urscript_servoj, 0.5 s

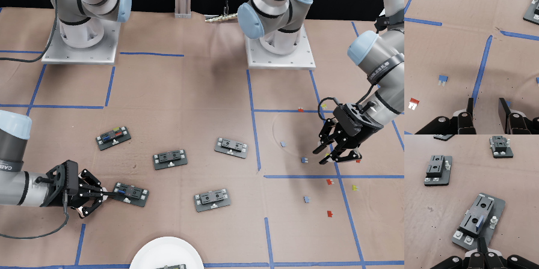R joints 78 -51 95 -110 -48 -123, 617 -187 20, -15 72 -68, 98 20 0, 0. L joints -57 -102 -124 -47 60 110, 522 395 81, 23 -44 -87, -96 -26 -12, 32. Camera 871 14 798, -50 6 -86, 2 100 6
servoj([1.3592, -0.8979, 1.6498, -1.9261, -0.8345, -2.1494]) # right
rq_move(255) # right
servoj([-0.9965, -1.7745, -2.1614, -0.8210, 1.0510, 1.9265]) # left
rq_move(162) # left

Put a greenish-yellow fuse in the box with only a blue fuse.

rq_move(254) # right
servoj([-0.5790, -1.9605, -2.3974, -0.7125, 0.6008, 2.0083]) # left
